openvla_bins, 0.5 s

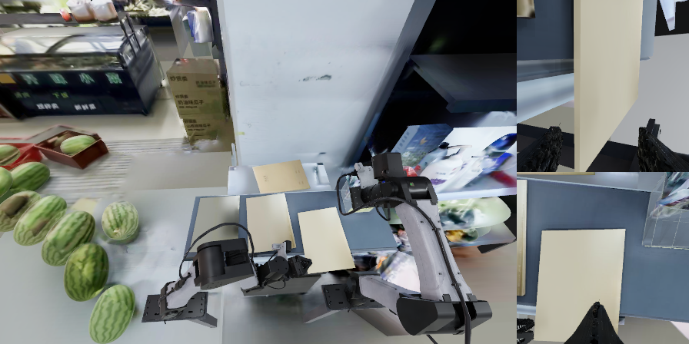R 323 90 722, -7 21 97, 99 -11 9, 0. L 181 354 833, 86 -2 51, 42 -53 -74, 51. Camera 885, 0 -62 -78

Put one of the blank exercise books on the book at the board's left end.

128 128 128 128 128 128 0 139 128 133 128 128 128 135
